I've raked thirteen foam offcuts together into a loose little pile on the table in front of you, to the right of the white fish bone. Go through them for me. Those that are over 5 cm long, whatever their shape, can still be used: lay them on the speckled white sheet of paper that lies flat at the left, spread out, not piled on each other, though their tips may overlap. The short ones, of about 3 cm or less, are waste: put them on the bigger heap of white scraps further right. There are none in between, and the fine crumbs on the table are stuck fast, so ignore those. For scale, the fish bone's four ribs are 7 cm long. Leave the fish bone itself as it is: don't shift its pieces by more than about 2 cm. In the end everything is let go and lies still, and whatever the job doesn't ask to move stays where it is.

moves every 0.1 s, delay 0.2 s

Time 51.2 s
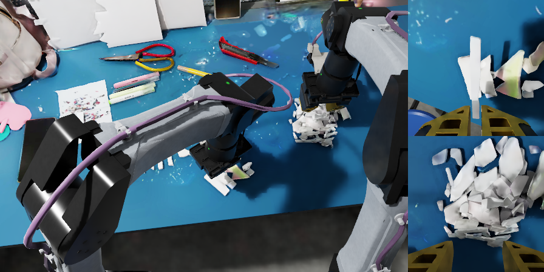C564 R556662345503600496600498505036 L499664306499600492582506556005

R477497492501503500494 L462498523503508497500
R476496493501503500500 L463498524503508497500
R476497493501503500500 L462498523503509497500
R476497493501504500500 L462498523503509497500
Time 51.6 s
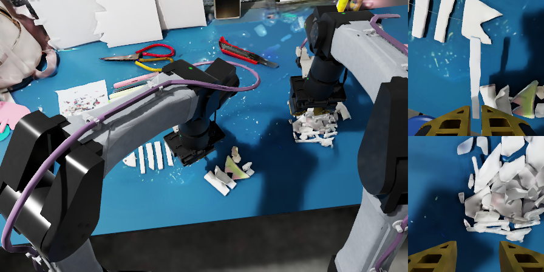C564 R549661342503600495600497504029 L487663312499600491584505554005

R476497492501504500500 L462498523503509497500
R477497492501504500500 L462498523504509497500
R476497492501504500500 L462498523504509498500
R476497492501504500500 L461498523504509498500
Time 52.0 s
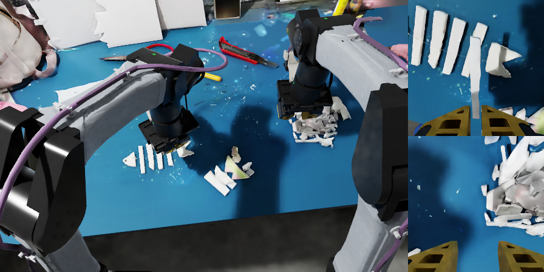C564 R542661340503600496600497503029 L475663319500600491586505551005

R476497492501504500500 L461498523504509498500
R476497492501503500500 L461498524504508498500
R477497492501503500500 L461498526504508498500
R477497492501504500500 L462498528504509498500
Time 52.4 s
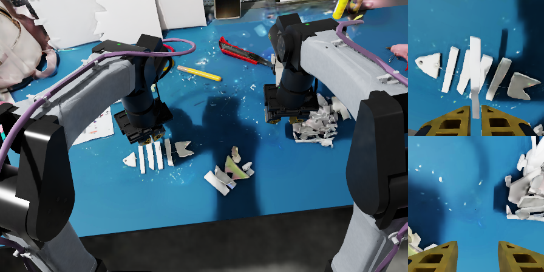C564 R534661337503600496600497502029 L462663324501600490588504547005

R477498491501504500500 L462500528503509499500
R477498491501504500500 L461504526501509499500
R477498491500504500500 L460507523500509500500
R478498492500504500500 L459506521499508500500
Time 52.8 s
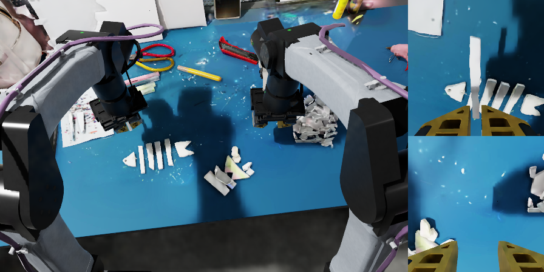C564 R528660335503600496600497502029 L451661330502600494589501545005

R479498492500504500500 L458506520499508500500
R480498492500503500500 L458505520498508500500
R482498492500503500500 L458506518498508500500
R483499493501503500500 L458507517497508500500
